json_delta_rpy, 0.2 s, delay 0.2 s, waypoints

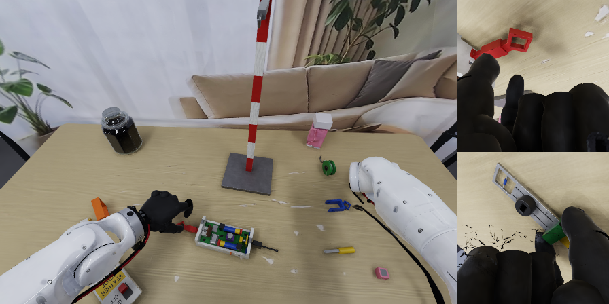R 540 -486 11, 5 3 -100, -53 85 0, 26, tips 10 -130 203, 19 -156 192, -4 -128 129, 4 -129 100, 23 -132 101. L 416 123 53, -14 -48 -86, 97 -24 -2, 24, tips -13 144 194, -2 168 186, -21 139 96, -6 135 87, 10 128 81. Camera 161 -12 621, 68 1 -74, 0 -100 -1

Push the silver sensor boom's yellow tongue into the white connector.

{"right": {"position": {"x": 0.9, "y": -1.9, "z": 2.0}, "rotation": {"roll": -0.1, "pitch": 0.3, "yaw": -0.1}, "grip": 0.00, "index": {"index_x": 0.0, "index_y": -0.1, "index_z": 0.1}}, "left": {"position": {"x": -0.4, "y": -0.6, "z": -0.8}, "rotation": {"roll": 0.0, "pitch": 0.0, "yaw": 0.6}, "grip": 0.30, "thumb": {"thumb_x": 0.4, "thumb_y": 0.3, "thumb_z": -0.2}, "index": {"index_x": 0.2, "index_y": -0.4, "index_z": -0.2}}}
